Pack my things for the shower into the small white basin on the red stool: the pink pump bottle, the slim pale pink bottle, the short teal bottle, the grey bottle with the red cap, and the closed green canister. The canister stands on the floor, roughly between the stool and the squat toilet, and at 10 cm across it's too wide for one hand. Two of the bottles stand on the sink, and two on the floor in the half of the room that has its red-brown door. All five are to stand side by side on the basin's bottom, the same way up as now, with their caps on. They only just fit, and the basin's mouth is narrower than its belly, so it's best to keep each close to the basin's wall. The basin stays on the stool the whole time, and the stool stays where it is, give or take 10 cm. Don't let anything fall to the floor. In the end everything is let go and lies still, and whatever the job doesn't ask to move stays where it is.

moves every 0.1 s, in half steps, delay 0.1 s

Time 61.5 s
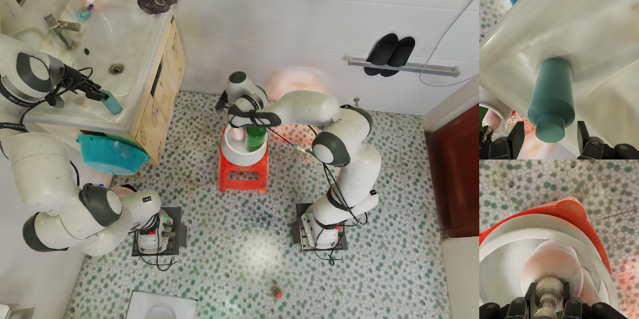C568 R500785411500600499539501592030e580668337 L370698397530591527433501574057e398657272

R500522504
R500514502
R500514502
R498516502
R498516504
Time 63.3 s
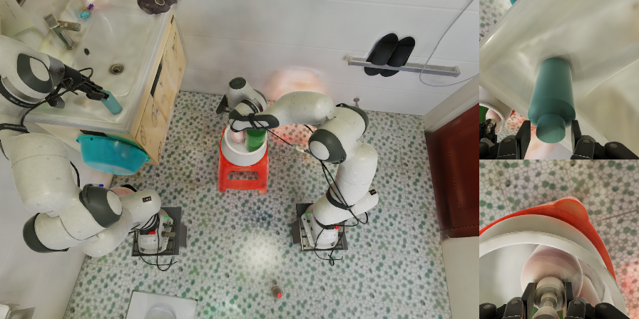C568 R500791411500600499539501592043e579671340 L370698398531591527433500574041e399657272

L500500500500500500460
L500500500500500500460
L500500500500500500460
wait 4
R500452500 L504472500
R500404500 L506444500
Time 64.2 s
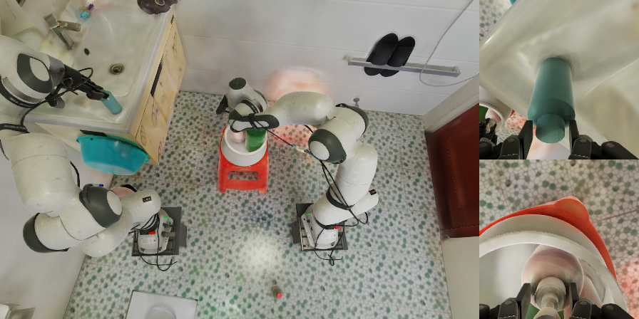C568 R500790412500600500539500592043e580670338 L370697398531591528433500574041e398657272

R500386496 L512436499
R500410490 L514454501
R498442492 L514472505498502500490
R498462496 L510478504
R494482466496498498505 L520482501
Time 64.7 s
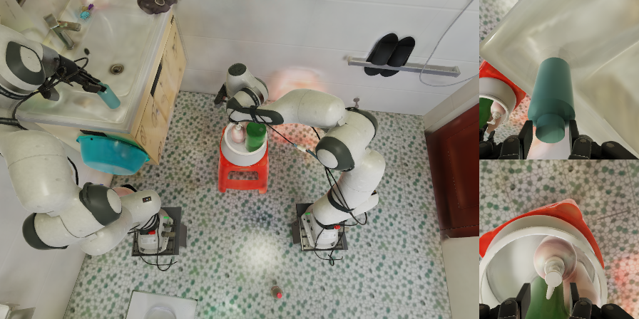C568 R500767411500600500539500592043e582665331 L374686397531591527434500575041e398657273

R489512437496498496505 L534488500500502500490
R483520423498500496500 L546486500500504500490
R487518431500500496500 L544488498
R491524438 L540494500500504500490
R489534437496498496500 L542496500
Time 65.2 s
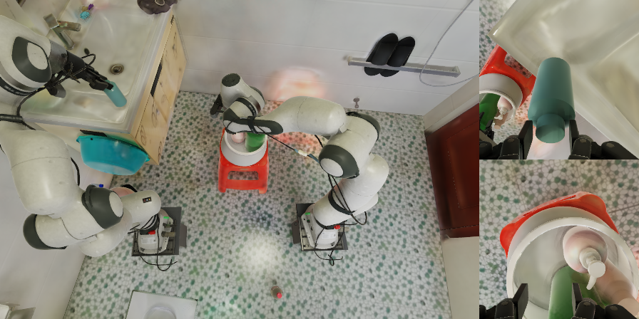C568 R497772394504600498539500592049e582663326 L384683397531591526436500577041e399657272

R492522458 L528496499
R492518458498500498508 L526496499500502500490
R492522452500500498508 L532498501
R487534429498500496506 L546500502500504500490
R488522451 L532498501
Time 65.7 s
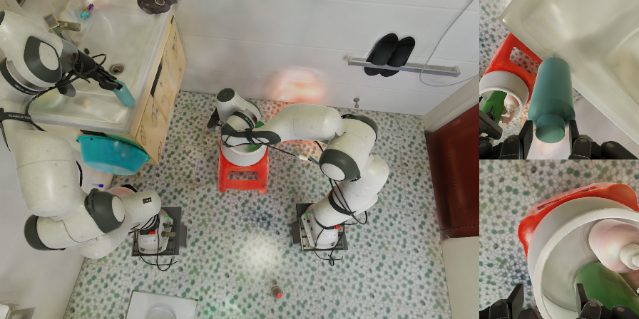C568 R494779380507600496538501593057e581662323 L393683397532592525438500579041e400658271

R496518460 L528502499500502498490
R498524454498498498500 L532504499500504498490
R493534430498498496500 L544508500
R490520452 L530502501
R498520460500500498508 L528504499502502500490
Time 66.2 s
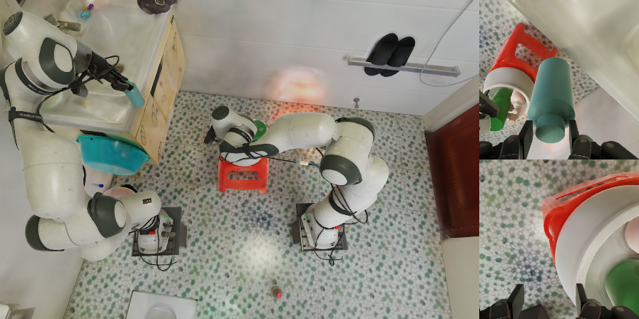C568 R492786367510599496537500593056e579662321 L401685397533591524440500580041e401658269

R502526452498500496508 L532506499500504500490
R499534430498498496506 L544510502500504500490
R496520452 L528506501
R502520460500500498500 L524508501502502500490
R506524452498500496500 L530512499500504500490
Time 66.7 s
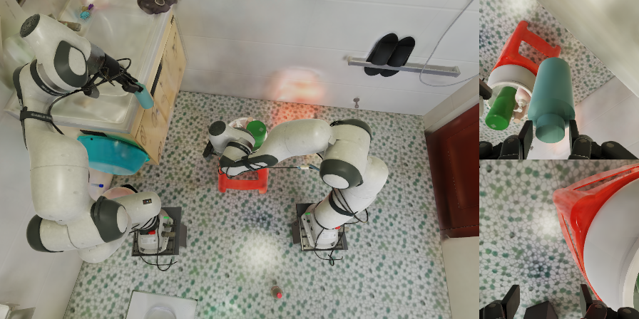C568 R492791356512599495537500593064e578662319 L408687397533592523443500582041e402659268

R505534430 L542518500
R500524454 L528512501500502500490
R506522460498500498506 L522512501502502498490
R510524452498500496506 L528516499502504498490
R511532430498500494505 L538524502
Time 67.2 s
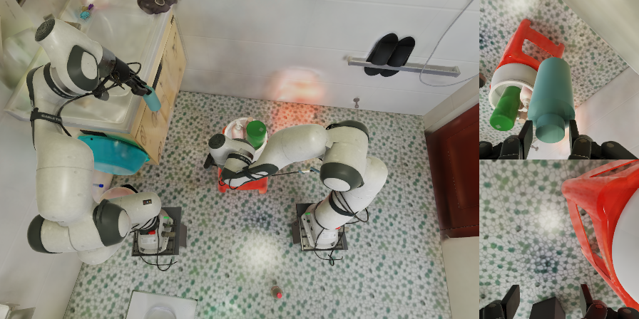C568 R494798342516599493536501593070e577662318 L417691396534591522446501584041e402659266

R506522452 L526516501502502500490
R510520462498500498500 L522512501500502500490
R514526455498498498500 L526518499500504500490
R519536431498498496500 L536526502
R510522450 L524518503502502500490
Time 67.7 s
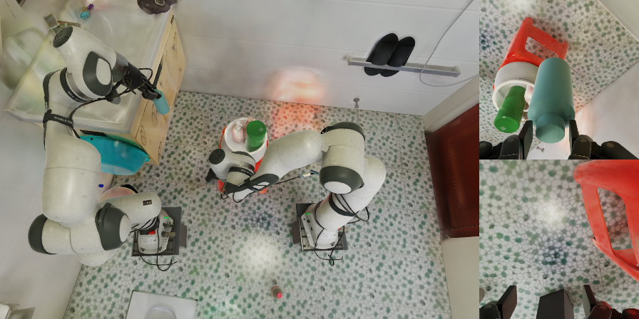C568 R498806327519598493535500594070e575662316 L425697397535592520448500586041e403660265

R512518460498500498500 L520516501502502500490
R516524457498500496500 L524520499500504498490
R525534433 L534530501500504498490
R512522452 L522520503
R514520463498500498505 L522516503502502500490
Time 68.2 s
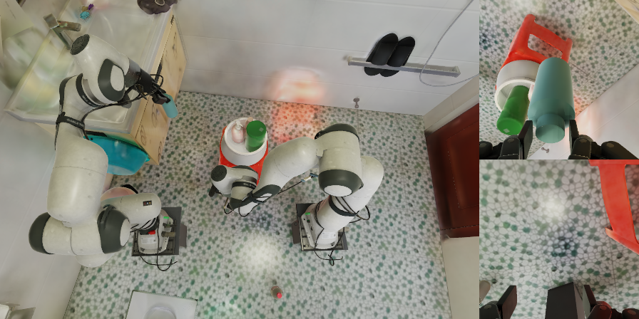C568 R502812314521597492535500594070e572663315 L430704397535591520451500587040e403660264

R518524457498500496505 L526518499500504500490
R525534433496500496500 L534528500
R514522453 L522518501502502500490
R514518461498500498500 L520518503502502500490
R516524453498500496500 L526520501500504498490
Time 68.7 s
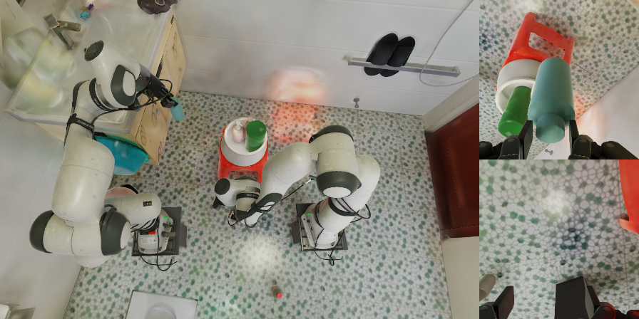C568 R507817304524597491535500594075e569664314 L436709396535592519453500588040e404660264

R525534431498498494500 L534530501500504498490
R514522455 L524520503
R512520462 L522516503502504500490
R516524455498500498500 L526518501
R525534433498500496500 L534528501500504500490
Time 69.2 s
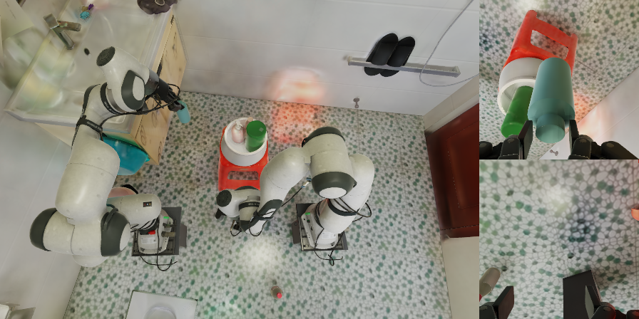C568 R512824291527596490534500594075e565666314 L443715396536591518456500590040e404660265

R514522455 L524522503
R512520464500500498500 L522516503500502498490
R518526455498498496500 L526520501500504498490
R523536433498498494500 L536530502
R512524454 L526520505
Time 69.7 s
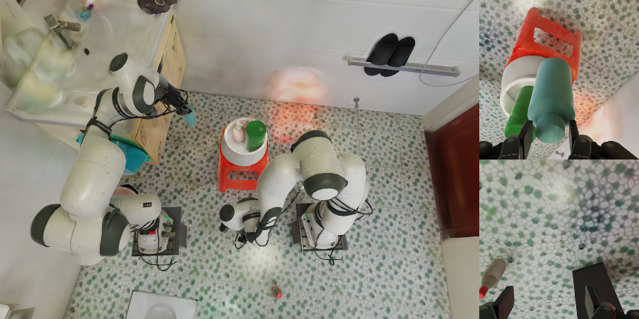C568 R518831276531595489533500594075e558670313 L449722396537592516459501591040e404660266

R510520462500500498505 L522516503502502500490
R516524455498500498505 L526518499
R525534433498500496505 L536530500500504500490
R514524455 L524520503
R508520462500500498500 L522516505500504498490
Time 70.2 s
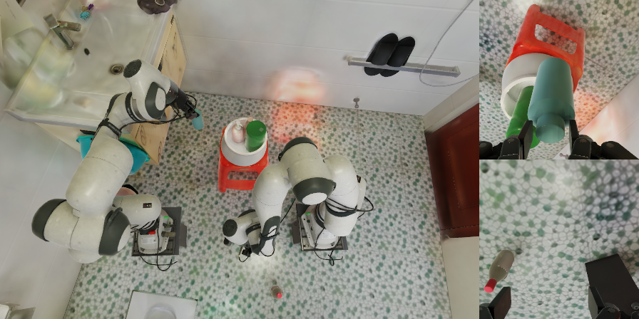C568 R522837264533594489533500594080e550676310 L455729396537592515461501592040e404659268

R512524454498498496500 L526518503
R523534435 L536528502502504500490
R512526454 L526520503
R510522462500500498500 L524516501500504498490
R516524455498500496500 L526520501
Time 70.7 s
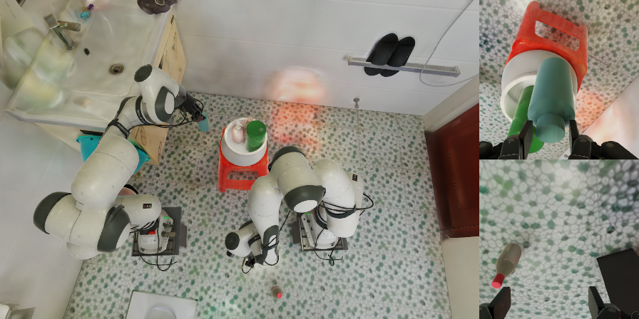C568 R526842253535593488532500595080e543682306 L461734396537592515463500593040e404658271

R523534433498500494500 L534530501500504498490
R514524455 L526520503
R510522460500500498500 L524516501500504500490
R512524454498500498500 L528520501
R523534435498498496500 L536530504500504500490
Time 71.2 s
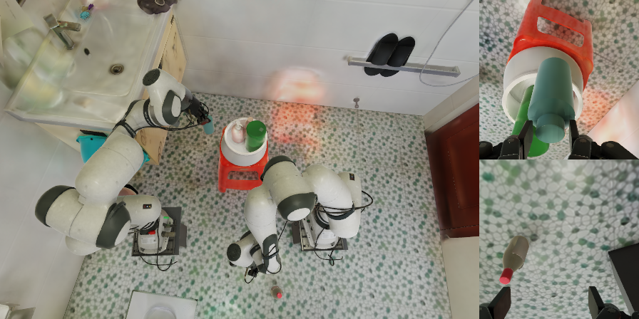C568 R532849240539591487532500595080e538688300 L467741395538592513467501594040e404657274

R514526453 L526518505
R510522458500500498505 L522516503502504498490
R512524454498500496505 L528520501
R523534435496500494505 L538530500500504500490
R514524451 L526520501
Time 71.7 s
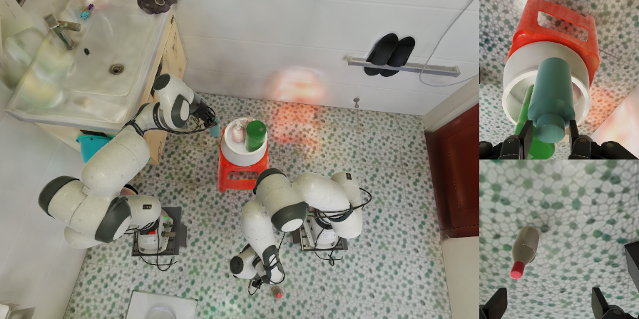C568 R537856226542590486530500595086e533696292 L474748395539591512469500595040e405657279

R510520456 L524514503500502500490
R514524453500500496500 L526518503500504500490
R523532437 L536528502
R516528451 L526520505
R505518466498500498500 L520512505502502500490
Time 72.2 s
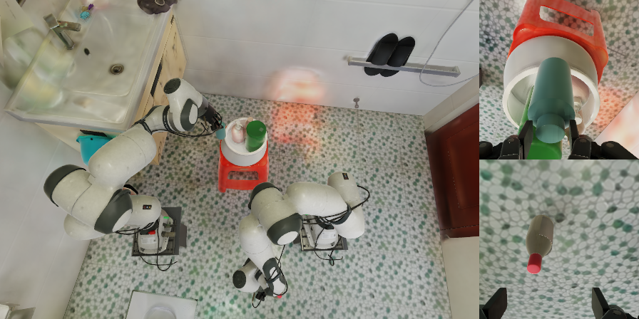C568 R542862214544589487530500595086e530705284 L480754395539592511472501596040e406656285

R505512472 L518510501
R509516466 L520514501
R511514470500500496500 L516512503500502498490
R505510476 L512506503
R501508484 L512504503
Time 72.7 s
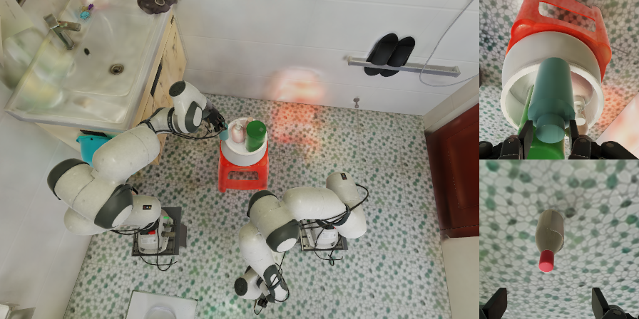C568 R544865208545588486530500595086e529709279 L483757395539591511473500596040e406656288

R503508486 L512502503
R507506486 L512504503
R505506484 L512504503
R503508484 L512504501500502500490
R500506490498500498500 L510500500
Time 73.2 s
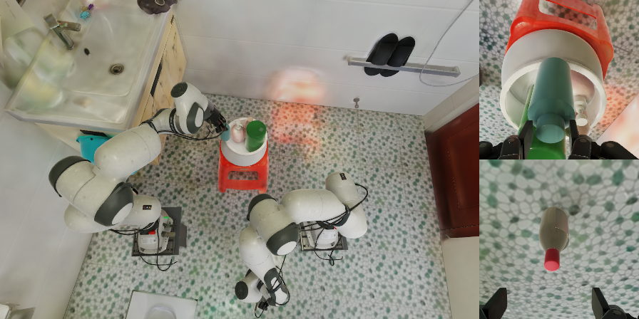C568 R545867205546588486530499595086e529711277 L485758395539591510474500596040e406656290

R498504494 L506498502
L504496502
L504498502
R500498496 L504498502
L504498502
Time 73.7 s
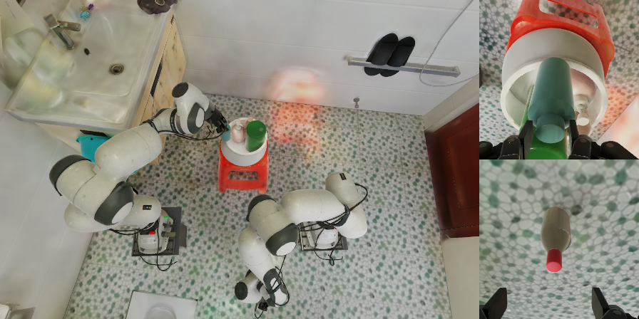C568 R545867204546588486530500595086e529712277 L485758395539591510474500597040e406656291

L504498502
hold
hold
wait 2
R514526497500500500495 L520506505
R528552491500500500495 L540512510
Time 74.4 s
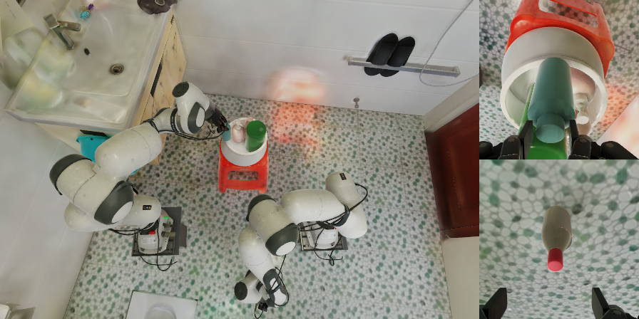C568 R546868204547587486530500595085e528715275 L486758396539591510474500597040e406656293

R530564489 L546516510
R527562489500500502493 L524522507
R522556491502500502493 L506528502
R524554493502500502494 L502530500
R528560491500500502493 L504540500
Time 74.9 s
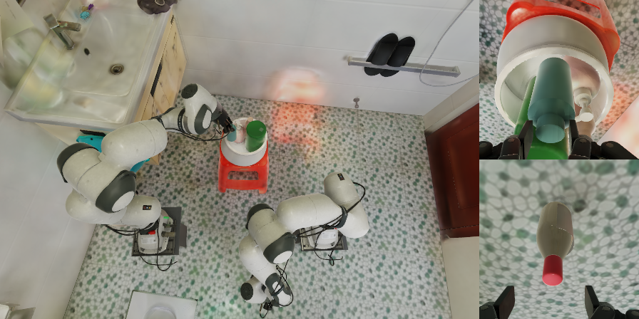C568 R554883201547587486530500595074e528726270 L493765397539591510474500597040e407656301

R526558491500500502492 L500546502
R518546495500500502485 L500562500
R510532496500500502491 L500566500
R502512496500500502493 L500552500
R498504500 L500540502
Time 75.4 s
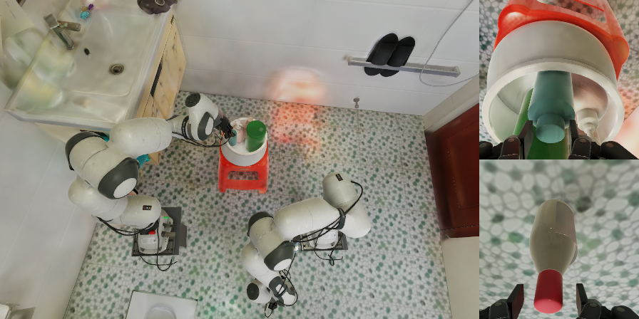C568 R559893200547587485530500595057e529735265 L493779397539591510474501597040e407658310

L500532500
L500534498
L500530500
L500520500
L500512500
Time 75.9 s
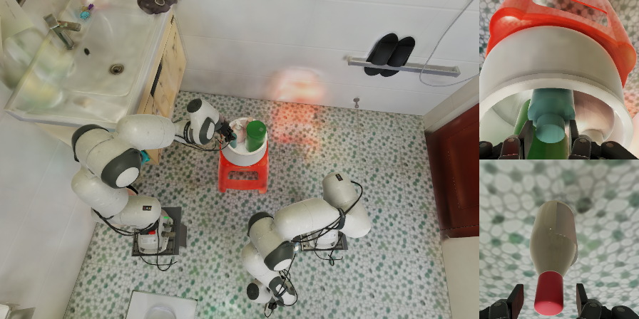C568 R559893200546587485530500595057e529735265 L493786397539591510474500597040e408660317

L498512500
L498512500
L498516500
L500516500
L500510500
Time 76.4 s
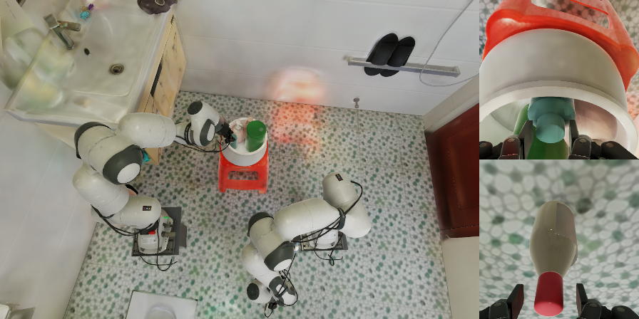C568 R559893200546587485530500595057e529735265 L493790397539591510474500597040e408661319

L498504500
hold
hold
hold
R500500500500500500460 L498498500500500500514
R500500500500500500460 L498498500500500500512
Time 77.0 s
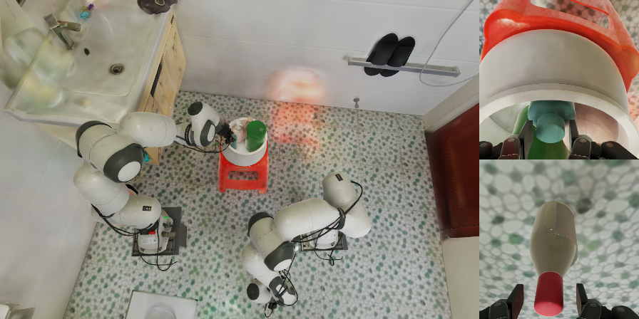C568 R559893200546587485530500595055e529735265 L493790397539591510474500597040e408661320

R500500500500500500460 L498500500500500500512
R500500500500500500460 L498500498500500500506
R500500500500500500463
R500500500500500500472
R500500500500500500472
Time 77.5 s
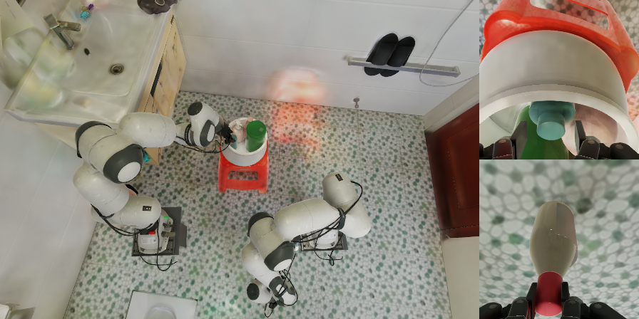C568 R559893200546587485530500595027e529733265 L493790397539591511474500597051e408660317

R500500500500500500472
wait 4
R500452500 L486458497
R500406500 L472416493
R502368502 L470384489
R502372506 L481388487
R495392522500498498490 L486398497498500502500
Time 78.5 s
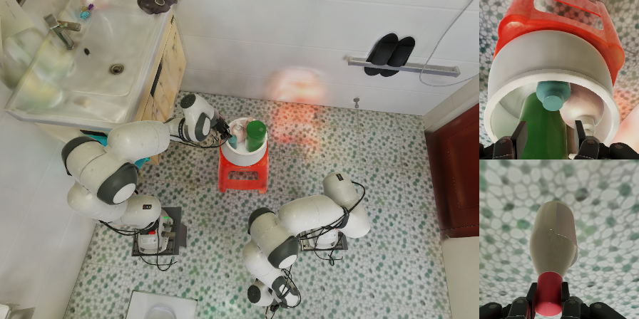C568 R558872200545588485530500595027e531716270 L488770395539591511474499597051e407657302

R486396535500494498490 L480396507498500506500
R471404561500490498490 L473392511495500514508
R463414574500490498490 L469396515493500518508
R460426580500490498490 L447416532493500522514
R463426578498488498490 L428432545493500524508
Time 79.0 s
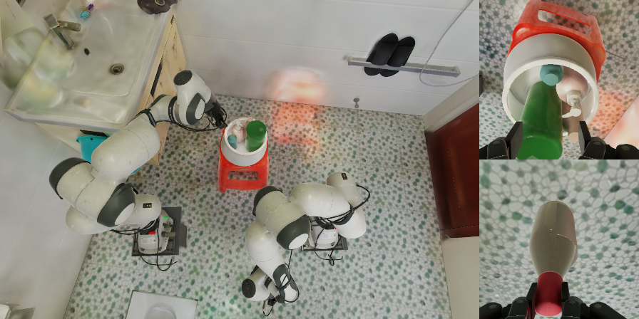C568 R550850215546588489523500597027e535695283 L481744399529595508475500597061e407656290

R469432563498488498490 L428468543493498522514
R476442553500492498490 L440488539495500516507
R480452545500492498490 L442504537497500514506
R489466530 L461500524498500510500
R485464531498496498490 L461494526498500510507
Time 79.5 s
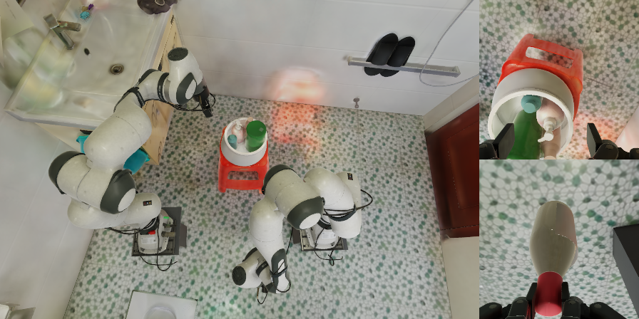C568 R543837229547588494515499599027e543682295 L465741408515599504475500597075e405656297

R484460537498494498490 L453498532497500512507
R474448551498492498490 L434500541495498514505
R482462535 L459498528496498508500
R489466528498496498490 L463498526498500510507
R487462533498494498490 L453498528499500514507
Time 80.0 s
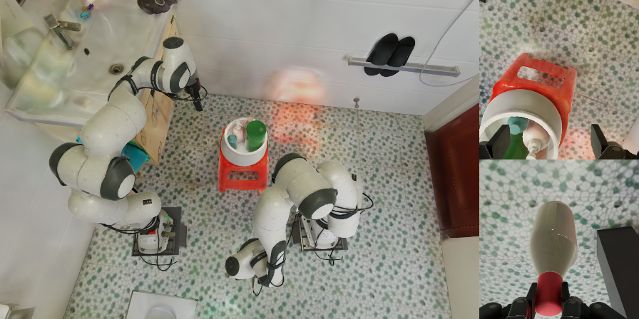C568 R538828238548588495510500599027e550675300 L454741415507600501475500597081e403656305

R474446553500492500490 L436498539497498516507
R482460535 L459500532496498508500
R489468528498494498490 L485498513
R487464533498492498490
R472448553500494498490
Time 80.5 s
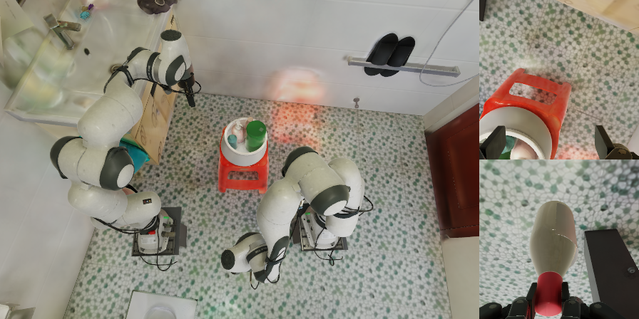C568 R533819248548588498504500600027e558669302 L446740420501600499474501597089e402657310

R483460533
R487464523498494498490
R482462535496492498490
R472446553498492498490
R483462531
